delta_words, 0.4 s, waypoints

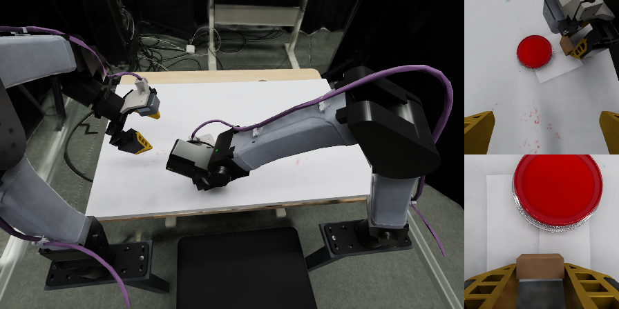R -35 563 311, -15 87 47, 93 -4 37, 34. L -177 453 369, 67 75 -1, -1 0 -100, 92. Camera 583, 4 83 56, 100 -5 0

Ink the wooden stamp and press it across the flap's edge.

R left 9 up 30 away 2 tipaway 1 tipleft 4 close 11 L right 0 tipaway 0 open 1
